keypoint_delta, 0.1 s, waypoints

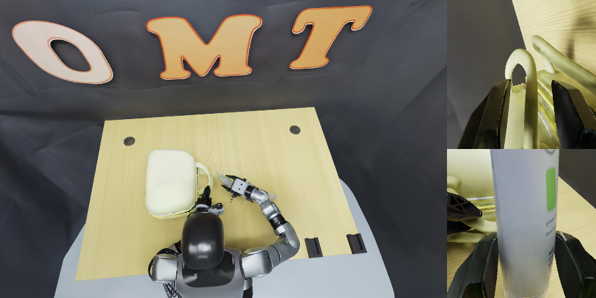R 18 999 426, -83 24 50, 43 -31 85, 37. L -66 1059 409, 13 28 95, -30 92 -23, 29. Camera 1156, 1 86 51, 100 -1 0

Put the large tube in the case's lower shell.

R499501500506493512496501490 L505501507493502501495494503
